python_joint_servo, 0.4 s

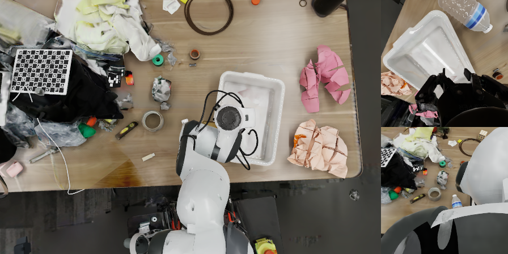R joints 33 27 -38 -133 24 160 25, 541 -99 136, 10 -13 -99, 73 68 -2, 60. Camera 404 61 1352, 10 -1 -100, -9 -100 0
arm.servo_j([0.572, 0.471, -0.668, -2.322, 0.415, 2.797, 0.429])
arm.gripper.move(0.060)

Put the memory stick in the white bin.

arm.servo_j([0.775, 0.405, -0.721, -2.438, 0.402, 2.798, 0.664])
